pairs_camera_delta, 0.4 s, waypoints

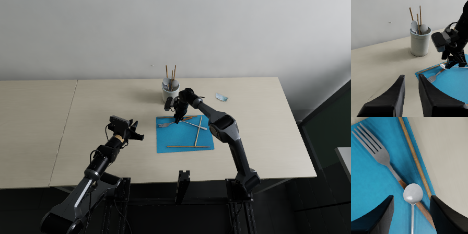R 20 -3 1149, -14 47 87, 32 -81 49, 47. L -194 27 907, 30 -52 80, 94 30 -15, 18. Camera 1046, 2 -51 -86

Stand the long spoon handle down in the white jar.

R: position x=+0 y=+13 z=+25 rotation rx=+0.4 ry=-0.2 rz=+0.3 grip=-1 | L: position x=+0 y=+0 z=+0 grip=+1
